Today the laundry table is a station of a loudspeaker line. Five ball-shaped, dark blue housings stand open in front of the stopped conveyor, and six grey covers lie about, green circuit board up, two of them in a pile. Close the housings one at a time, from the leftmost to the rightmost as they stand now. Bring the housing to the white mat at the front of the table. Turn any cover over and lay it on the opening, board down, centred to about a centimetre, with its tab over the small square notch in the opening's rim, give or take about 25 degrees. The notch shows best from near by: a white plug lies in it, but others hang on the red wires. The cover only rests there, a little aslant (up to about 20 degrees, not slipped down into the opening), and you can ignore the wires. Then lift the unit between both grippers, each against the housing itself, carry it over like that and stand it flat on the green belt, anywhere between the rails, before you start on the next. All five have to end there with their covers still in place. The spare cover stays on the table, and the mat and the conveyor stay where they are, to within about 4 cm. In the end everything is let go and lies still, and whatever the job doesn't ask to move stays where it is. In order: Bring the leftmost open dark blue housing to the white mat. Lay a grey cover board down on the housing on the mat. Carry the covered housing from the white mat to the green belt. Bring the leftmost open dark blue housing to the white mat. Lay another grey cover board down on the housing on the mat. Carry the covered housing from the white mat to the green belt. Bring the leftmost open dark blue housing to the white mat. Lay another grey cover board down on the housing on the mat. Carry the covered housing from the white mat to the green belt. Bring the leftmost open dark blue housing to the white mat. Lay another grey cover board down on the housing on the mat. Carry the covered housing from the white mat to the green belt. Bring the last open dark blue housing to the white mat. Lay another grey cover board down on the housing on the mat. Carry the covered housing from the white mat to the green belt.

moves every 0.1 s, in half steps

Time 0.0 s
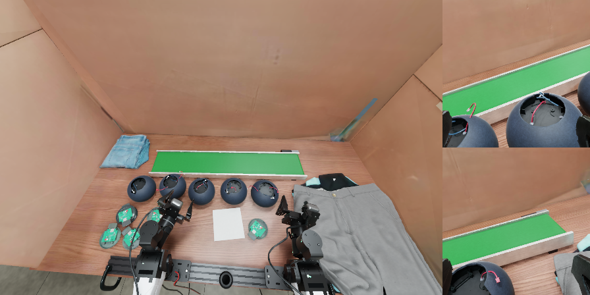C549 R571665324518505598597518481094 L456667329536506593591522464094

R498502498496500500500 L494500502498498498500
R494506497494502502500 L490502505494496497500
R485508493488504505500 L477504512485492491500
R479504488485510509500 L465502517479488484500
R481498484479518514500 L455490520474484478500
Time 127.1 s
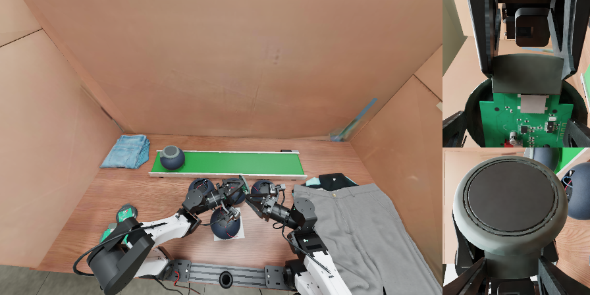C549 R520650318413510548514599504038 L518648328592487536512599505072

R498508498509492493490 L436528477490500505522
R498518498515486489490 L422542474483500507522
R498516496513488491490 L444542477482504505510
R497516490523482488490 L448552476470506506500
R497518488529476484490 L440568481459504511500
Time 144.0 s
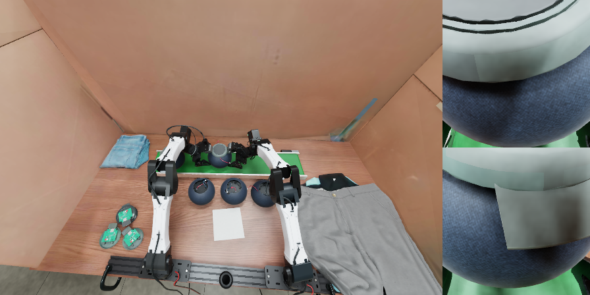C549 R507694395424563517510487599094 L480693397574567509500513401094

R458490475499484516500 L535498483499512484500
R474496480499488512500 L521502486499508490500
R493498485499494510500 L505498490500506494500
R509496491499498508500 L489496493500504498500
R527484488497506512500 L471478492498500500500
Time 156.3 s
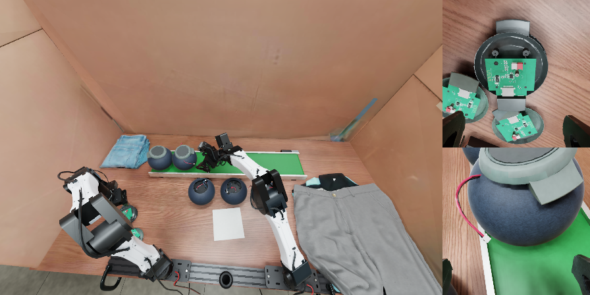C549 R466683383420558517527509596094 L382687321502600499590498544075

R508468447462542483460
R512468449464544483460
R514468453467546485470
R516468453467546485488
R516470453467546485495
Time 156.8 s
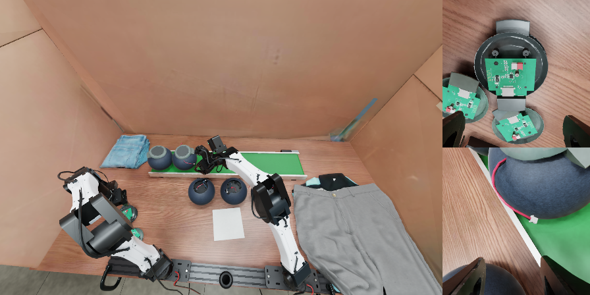C549 R465682372431570517547526584044 L382687321502600499590498544075

R514470453467546485500
R514470451467546485500
R514468453467546485500
R510460457471546486500
R507448463475546490500
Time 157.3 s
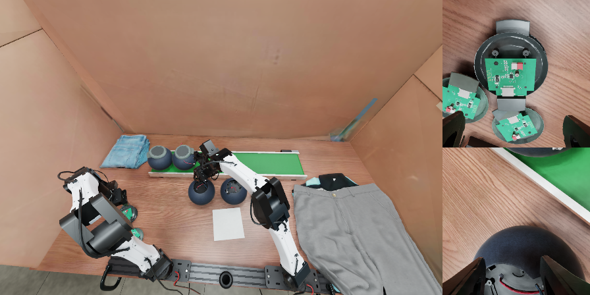C549 R467684358447585509571538558044 L382687321502600499590498544075

R505446465479544492500
R505450469481540494500
R506454477488534495500
R507458483492530497500
R507460487494524497500
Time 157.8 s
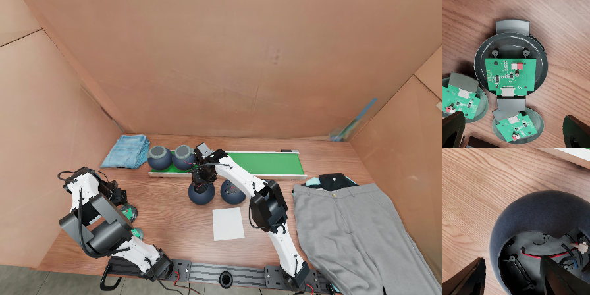C549 R466684350455589503584540537044 L382687321502600499590498544075

R505460490496522498500
R503460492498520498500
R505466494498516498500
R505466494500516498500
R505472494500516498500
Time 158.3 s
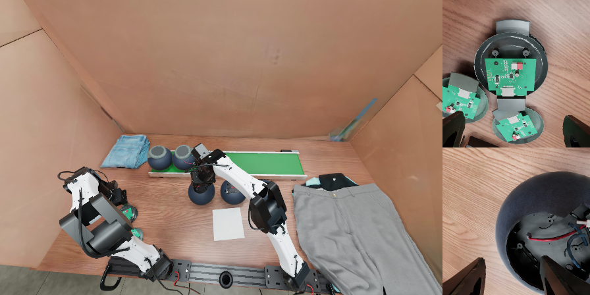C549 R466683347458591501587540527044 L382687321502600499590498544075

R508474495500512498500
R508472497502508498500
R508472503506506500500
R507472507508506501500
R506474505506504501500
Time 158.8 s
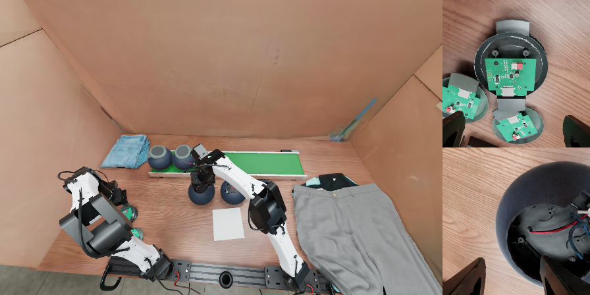C549 R466682346459591500589540523044 L382687321502600499590498544075

R506474505506504501500
R506474505508504501500
R506476503506502501500
R504484502
hold
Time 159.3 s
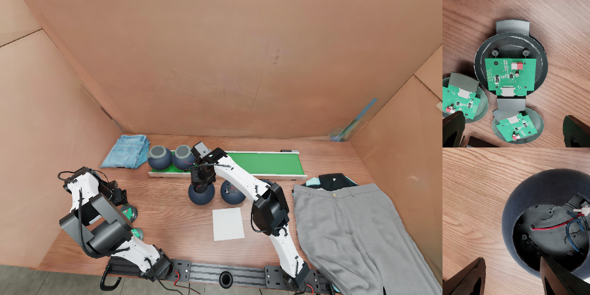C549 R467678347458591504588540524044 L382687321502600499590498544075

R502510500
R502510500
R502510500
R502510500
R502510500
R502510500
R502510500
R502510500
R502510500
R502508500
R500508500
R500506500
R500506500
R500506500
R500506500
R492520501 L498516498
R484532501 L496532498
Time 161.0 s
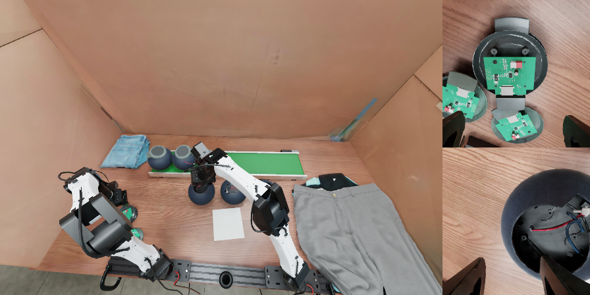C549 R466679347458590504588540524044 L382688321503600498590498544075

R476550502 L496558498500498500500
R470562498 L490576499502496500500
R473550494 L494564495
R483532491 L495556492498494496500
R490514495 L494548497
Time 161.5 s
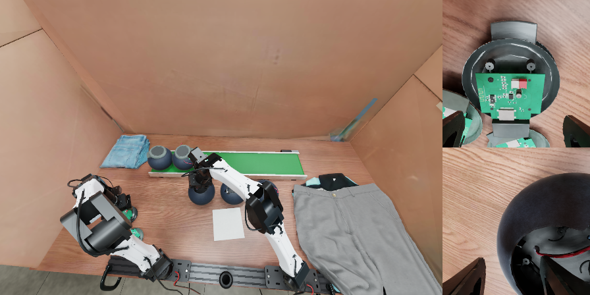C549 R463687348458591503589540524044 L382698321501600500589499545075

R494506497 L494536499
R494506497 L496526496
R494506495 L494516499
R494504495 L494514499
R494504495 L494514499
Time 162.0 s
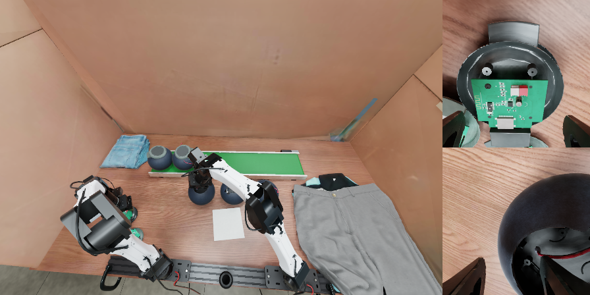C549 R462687348458591503589540523044 L382701321502600500589499545075

R496504496 L494514499
R496504498 L496512498
L498508498
R494512500 L500512500
R488520501 L500520500
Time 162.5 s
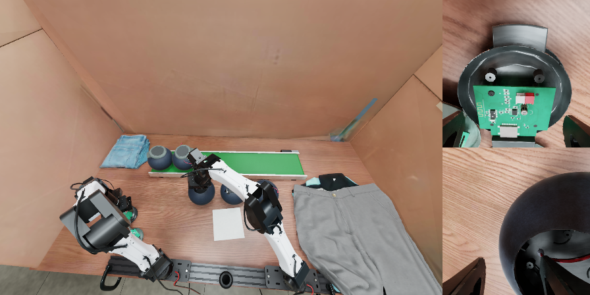C549 R461688348458591503588540524044 L381703320502600499589499546075

R486530501 L502530500
R488538497 L502536500
R494528497498500496489 L504526498
R500518496498502496489 L504514498
R500516496498500496484 L504514498498500498472
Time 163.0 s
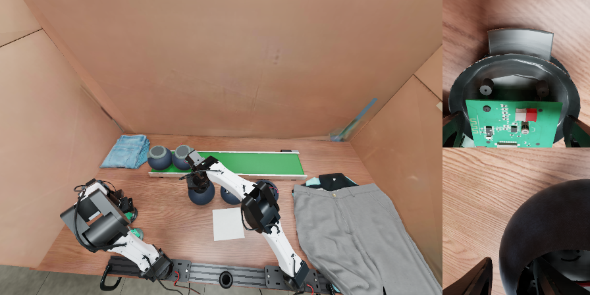C549 R459692348458591505589540523034 L381707321502600500589499546075

R500514496498500498489 L504514498498500498472
R500512496498498498495 L508514499498502496486
R500510494 L508514497498502496491
R500510494 L508514497498502496491
R500510494 L508514497498502496491
R500510494498500498488 L508514495
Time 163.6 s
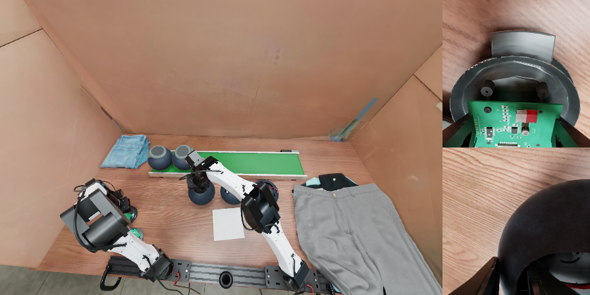C549 R459692348459591505589539523023 L380707321501600500588499547056

R500510496498500498488 L508514497
R500508496498500498494 L508514497
R506506501 L508514497
R506506503 L508514497
R506506501 L508514497
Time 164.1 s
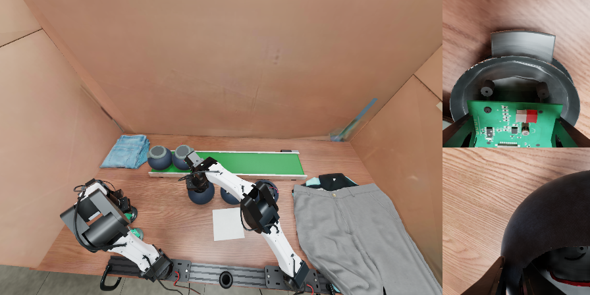C549 R458693347458591504589540523014 L380707321501600500588499547056

R506504501500500498487 L506508498
R506504501500500498487 L504504500
R506490501500500498488 L497480506
R506478501 L489456513
R502440504 L489428513
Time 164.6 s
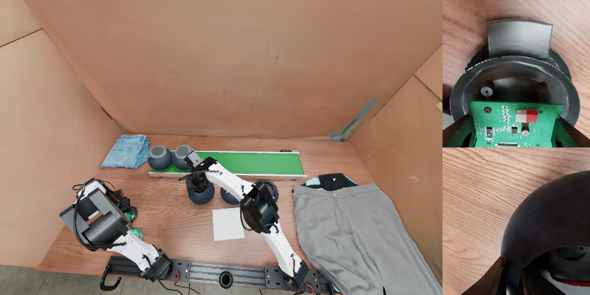C549 R459693347459591502589539523013 L381704320505600497588497547056

R502406504 L487406515504502506490
R497376510504500506490 L495400508507502507490
R484350521513500515490 L497394506509502509490
R474360528520500522490 L491414513511500513490
R476380526522500524490 L489438515511502513490
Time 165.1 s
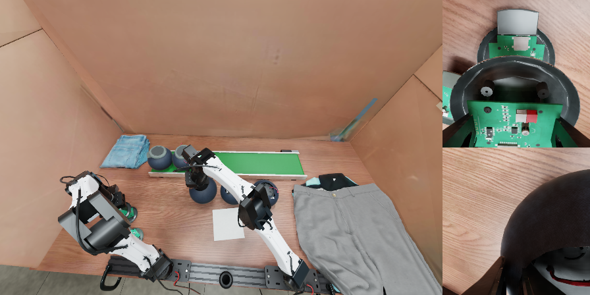C549 R461684345466594497592534520013 L381692319506600496588497547056

R484406519518500519490 L493456511509502509490
R489418515515500517490 L493462511507502507490
R487418517516500519490 L493462511509502507490
R487418517518500519490 L491462513509502509490
R487418517518500519490 L493464513509502509490
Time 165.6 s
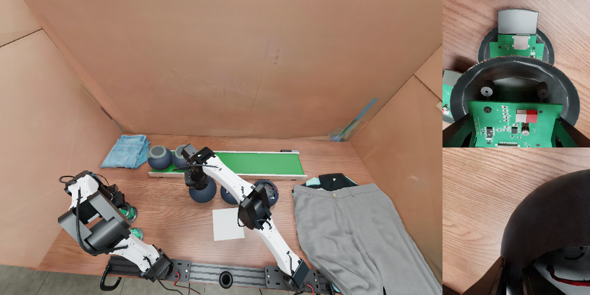C549 R460683346466594497592534520013 L381691319505600496588497547056

R487418515518500519490 L493464513509502509490
R489420513515500517490 L493468511507502507490
R493424509513500515490 L497480508504502504490
R494432504511500513490 L500494504
R498452498507500507490
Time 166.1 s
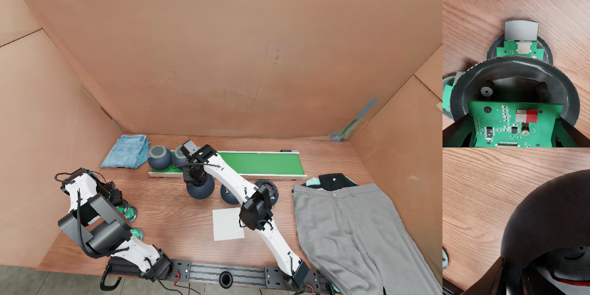C549 R459676347460592502590538523013 L380687321502600499588499547056

R498474498
R500496498
R504510498
R502510498
R502510498
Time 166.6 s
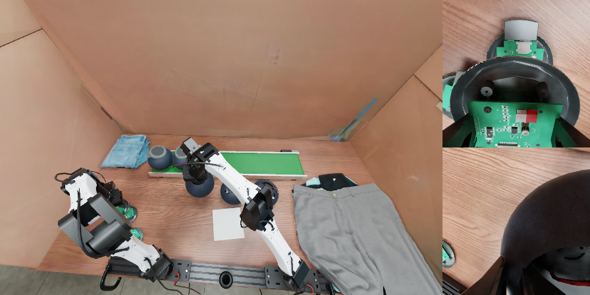C549 R458672347459591504589539523013 L380687321502600499588499547056

R500510498
R500510500
R500510500
R500508500
R500508498
R500508500
R500508500
R500508500
R500508498
R500508498
R500508500
R506508496498504500490 L510498499502500496490
R509508491498508500490 L520494500503500494490
R524502478498520500490 L547484504507500485490
R538476471502530502490 L569478506512502477490
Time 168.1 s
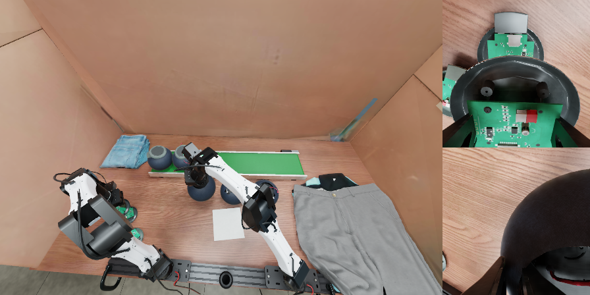C549 R461680346461592502591538518013 L384685320507600501588494547056

R532454479506526503490 L557484509510500481490
R534448479508530503490 L565488513512500477490
R534464477508534503490 L579488510510500471490
R542482470504536498490 L585488509511500469490
R544484468504540498490 L587482513513500469490
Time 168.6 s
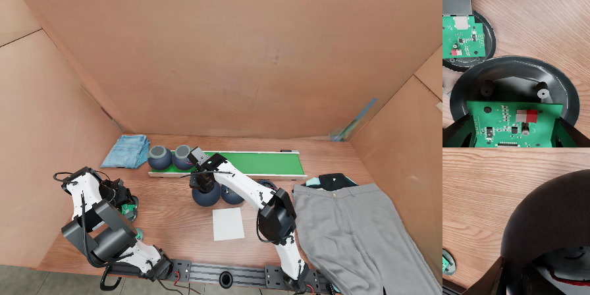C549 R467675341460591509592540503013 L395680321519598507587479544056

R544482472506542498490 L591480512515498467490
R544480474506542500490 L589482513513498467490
R544482474506542500490 L591482512513498465490
R546484476508544499490 L595480512515498465490
R546490476506542498490 L589482511513498467490
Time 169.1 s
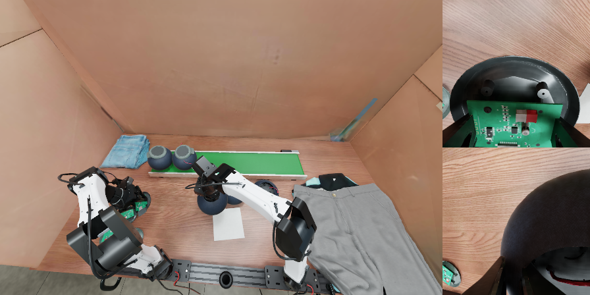C549 R475674333465592518590538480013 L413674323538591517582458540056

R546496476506544498490 L591478512515498467490
R548502478508546499490 L593476512515500463490
R546504478508542497490 L591478511513500465490
R548510478506544498490 L591478511513498463490
R548514478508546497490 L595476510513498461490
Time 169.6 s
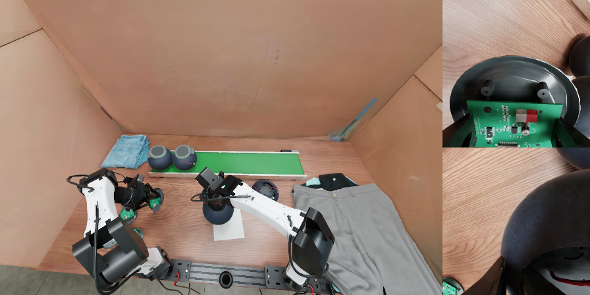C549 R483677326471592526583538460013 L429669325553581525574441533056

R549518480508544497490 L589476511511498461490
R552524478508542497490 L589474511509498459490
R554528479510542497490 L591472511506498457490
R554528479508540497490 L587474509506498457490
R551530480508534497490 L587472511506496457490
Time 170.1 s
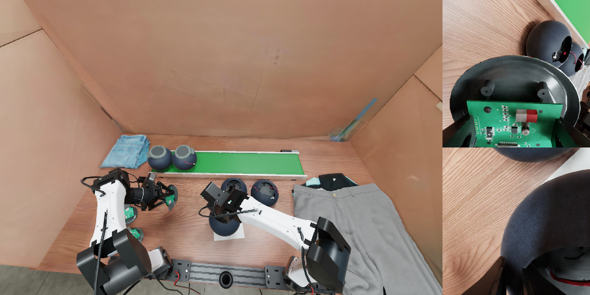C549 R492683320478593531573537442013 L445664326569566529561425526056

R547532484510528497490 L589470513508496457490
R541530487510524497490 L587470509505496457490
R533534491510518495490 L589466507502498456490
R526536498510512495490 L591468505500498454490
R522528502508508495490 L572474500495498460490
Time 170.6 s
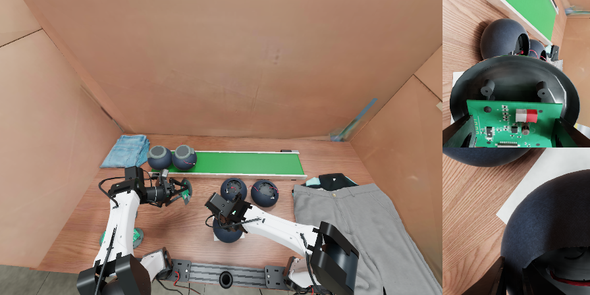C549 R496690316481592534567538436013 L461658329580548536547413513056

R520528504508506495490 L558480493487496463490
R515530507508506495490 L546488496485496469490
R515532507508506495490 L534496493484498475490
R516532505505504494490 L521502492482500481490
R514528505505504492530 L512506495485500487490
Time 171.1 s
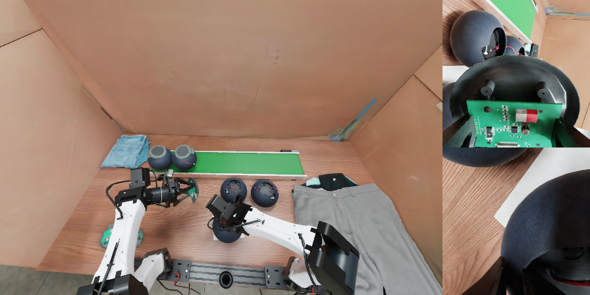C549 R495692317478591536565541436017 L467655329584539537536408515056

R514526505503504488530 L510508497491502491490
R514512503501504488522 L508508497493502491490
R520506496499504484500 L508508497493502493490
R523484490501502488500 L506508500494502495490
R521462488505502494500 L504504502
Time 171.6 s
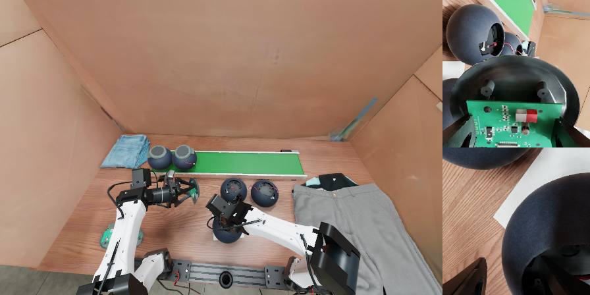C549 R497690316480591535566539436042 L468655328586538536533407518056

R529444490515498507500 L502506502
R534436493521494516500 L500504500
R554450494524490520523
R565474491524484518523
R572484492524480518511
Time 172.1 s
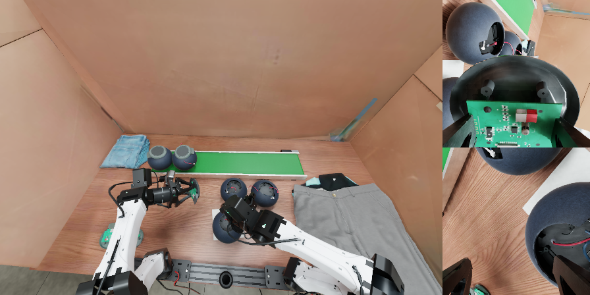C549 R503673314460578548557563447065 L469655328586537535533407519056

R567486488524476520500
R563486487524474520500 L502500500
R557490483524472520500 L504500500502500498490
R551490482524470522500 L524498500503500494490
R547490480522468522500 L544494498505500488490
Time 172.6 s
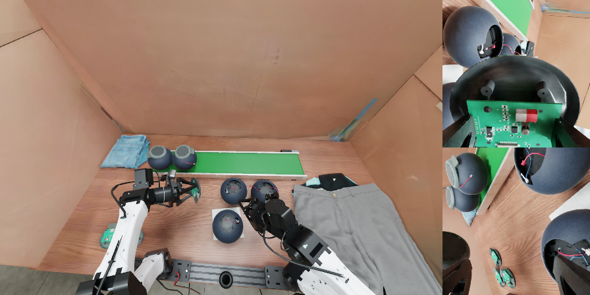C549 R518662314440553560543584468065 L471656330587535536532406513056

R538492479520468520500 L568486492500500480490
R528490476520466522500 L577486490494498474490
R514500475513466517500 L567494488482494475490
R512498475514466519500 L564502495474490476490
R514492477514466521500 L567502505480488476490
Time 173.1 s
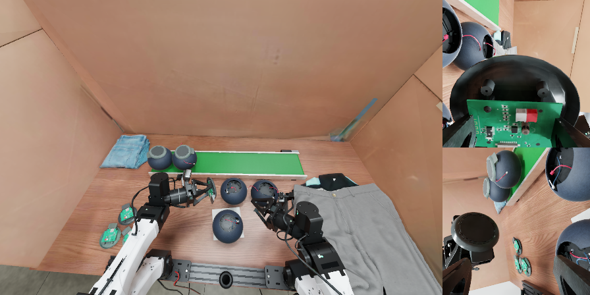C549 R527655313428535560533593485065 L486653328593520532521402500056

R516494479514470521500 L563500509482486477490
R510492477514468523500 L563504513480484478490
R506492479514470523500 L566504521484484477490
R507496483510472521500 L560504523488482479490
R497508490501478518500 L556506525488482481490
